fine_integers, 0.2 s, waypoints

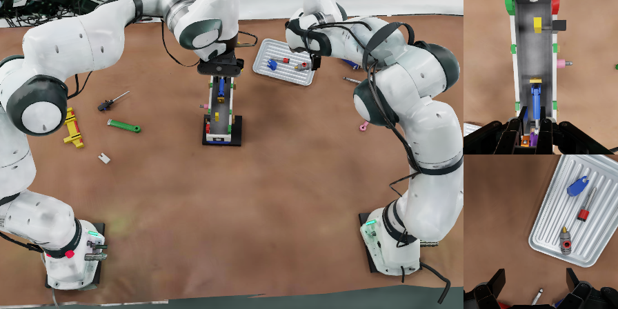R 630 -332 145, 3 -14 -99, 100 4 3, 87. L 440 19 299, 3 2 -100, 9 100 3, 22. Camera -271 20 1221, 43 -2 -90, -4 -100 0
62989,-33164,14472,20924,21724,-1212,8721,43978,1896,29943,1476,31067,399,2196

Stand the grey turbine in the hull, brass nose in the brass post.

69309,-31963,12168,20802,23460,-451,8800,43902,2013,29893,1459,31087,443,2259
